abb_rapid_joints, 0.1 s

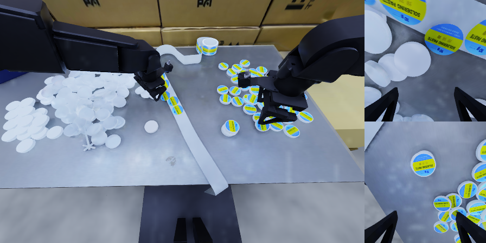R joints -104 55 114 -130 -88 -1 75, 401 -203 151, 0 1 -100, 95 -30 0, 77. L joints 89 -30 -113 96 87 20 -73, 565 154 56, 4 16 -99, -73 -67 -13, 73. Torso joints 120. Base. Camera 218 29 428, 49 -1 -87, -3 -100 -1
T_ROB_R: MoveAbsJ [-104.2,55.4,114.5,-130.3,-88.0,-0.8,74.6], vmax, fine, tool0;
T_ROB_R: g_MoveTo 77.3;
T_ROB_L: MoveAbsJ [89.0,-30.4,-112.7,95.7,86.7,19.9,-73.4], vmax, fine, tool0;
T_ROB_L: g_MoveTo 72.8;
Set_torso [120.0];
Set_base [0.0,0.0,0.0];

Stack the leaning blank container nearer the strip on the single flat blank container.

T_ROB_R: g_MoveTo 77.7;
T_ROB_L: MoveAbsJ [89.2,-28.7,-113.9,92.8,86.4,18.0,-72.9], vmax, fine, tool0;
T_ROB_L: g_MoveTo 72.1;
